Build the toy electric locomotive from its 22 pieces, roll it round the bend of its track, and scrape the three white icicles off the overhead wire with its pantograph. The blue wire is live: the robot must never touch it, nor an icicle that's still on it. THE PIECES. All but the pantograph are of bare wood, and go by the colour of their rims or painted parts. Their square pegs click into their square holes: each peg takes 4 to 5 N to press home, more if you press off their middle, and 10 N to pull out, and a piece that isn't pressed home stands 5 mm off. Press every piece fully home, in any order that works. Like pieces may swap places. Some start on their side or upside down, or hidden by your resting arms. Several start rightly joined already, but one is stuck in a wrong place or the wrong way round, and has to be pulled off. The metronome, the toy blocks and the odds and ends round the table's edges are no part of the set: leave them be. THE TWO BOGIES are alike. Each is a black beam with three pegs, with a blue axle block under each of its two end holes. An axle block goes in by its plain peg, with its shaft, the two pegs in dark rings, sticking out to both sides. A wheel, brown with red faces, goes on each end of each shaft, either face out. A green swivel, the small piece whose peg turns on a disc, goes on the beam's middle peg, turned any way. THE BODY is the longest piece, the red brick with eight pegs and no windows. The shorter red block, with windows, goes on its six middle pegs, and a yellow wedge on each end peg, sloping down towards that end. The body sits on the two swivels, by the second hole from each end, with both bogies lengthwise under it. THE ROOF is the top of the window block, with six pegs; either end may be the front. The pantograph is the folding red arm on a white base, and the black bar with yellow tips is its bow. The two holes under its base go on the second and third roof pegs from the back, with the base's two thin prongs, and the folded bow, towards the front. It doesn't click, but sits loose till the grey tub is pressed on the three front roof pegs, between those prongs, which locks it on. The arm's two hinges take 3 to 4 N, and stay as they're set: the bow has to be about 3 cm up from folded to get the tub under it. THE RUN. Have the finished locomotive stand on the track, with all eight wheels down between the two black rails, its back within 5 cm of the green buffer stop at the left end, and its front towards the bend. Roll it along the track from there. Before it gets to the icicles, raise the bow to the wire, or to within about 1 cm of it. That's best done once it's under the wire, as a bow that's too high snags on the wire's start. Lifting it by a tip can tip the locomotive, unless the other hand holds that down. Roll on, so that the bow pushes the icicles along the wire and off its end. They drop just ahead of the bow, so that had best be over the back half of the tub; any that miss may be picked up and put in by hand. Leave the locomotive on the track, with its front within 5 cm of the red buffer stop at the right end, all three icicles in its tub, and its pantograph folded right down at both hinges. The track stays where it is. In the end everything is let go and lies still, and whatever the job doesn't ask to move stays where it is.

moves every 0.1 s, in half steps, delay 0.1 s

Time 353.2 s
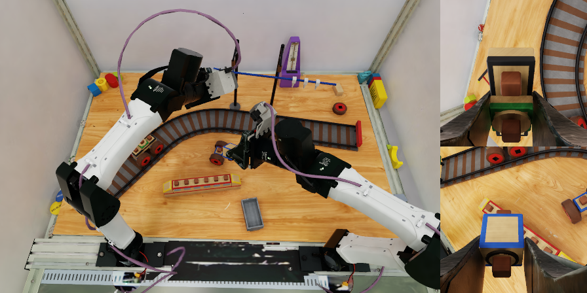C560 R501672351426542553567536565031 L481668393535564569526564427031

L484544519492488543490
L494556508489496546490
L502556501486502547490
L513552495484512541490
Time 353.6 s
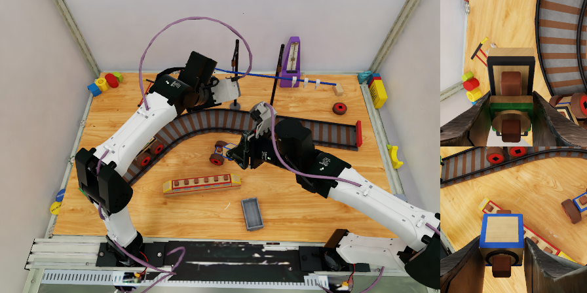C560 R501672351426542553567536565031 L478680395517576563516561422031

L525552490481518538490
L522528491488516525490
L531528486485520517490
L540530482480522513490
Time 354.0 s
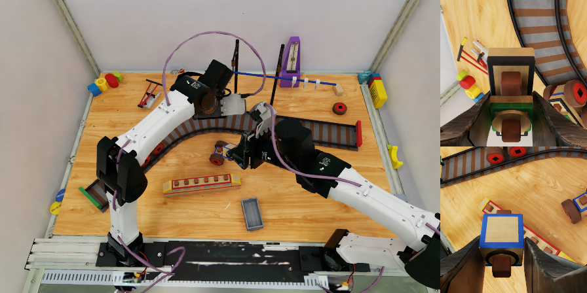C560 R501672351426542553567536565031 L480691394506585552500552414031

L538522485485520508490
L554534477479526503490
L560542465471530499490
L555528469476526495490
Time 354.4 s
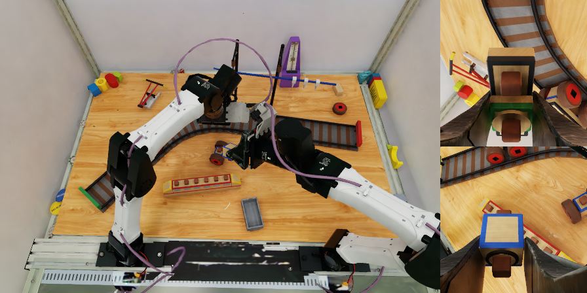C560 R501672351426542553567536565031 L484698392504591542489542410031

L562532464472528493490
L566536457469528491490
L559526462476526490490
L563532453471526490490
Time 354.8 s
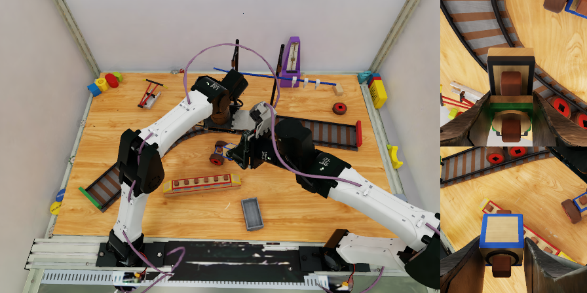C560 R501672351426542553567536565031 L490705387509596527480529406031

L562534446468528489490
L558528450471524490490
L556528450470524488490
L551520451474520489490
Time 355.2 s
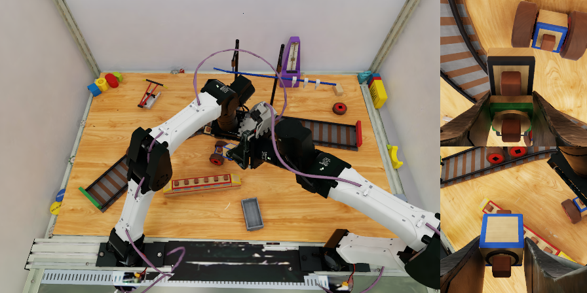C560 R501672351426542553567536565031 L496712382513598512471516405031

L546512456477518489490
L544508461478516489490
L536504467483514489490
L529504472487512491490
